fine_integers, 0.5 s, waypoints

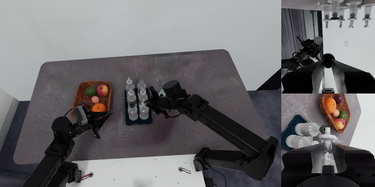R 256 -65 243, 39 66 -64, 53 41 74, 15. L 216 116 246, 44 -90 -6, 90 44 2, 13. Camera -93 -15 920, 51 -3 -86, -9 -100 -1
25629,-6455,24340,10441,25324,12654,1477,21607,11620,24579,9154,14340,-8326,1326

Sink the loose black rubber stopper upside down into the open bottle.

26666,-4772,24509,6781,24982,10304,0,21287,14562,23964,8539,14553,-8024,0
